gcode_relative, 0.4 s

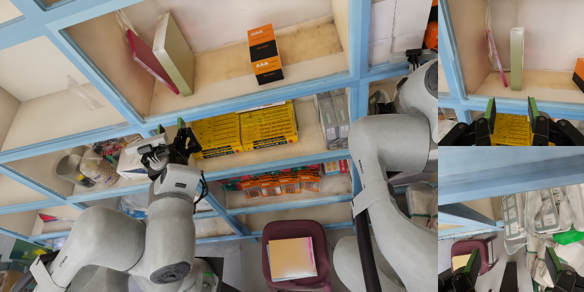R 346 -361 284, 48 1 -88, -3 -100 -3, 87. L 250 156 470, 97 23 -8, 23 -97 3, 47. Camera -158 -197 1006, 51 34 -79, 10 -94 -33

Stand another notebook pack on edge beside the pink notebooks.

T1 G91 G1 X0.0 Y0.0 Z0.0 A0.0 B0.0 C0.0 S87.5
T2 G91 G1 X-68.8 Y-28.0 Z-56.1 A-0.6 B2.0 C5.6 S47.4
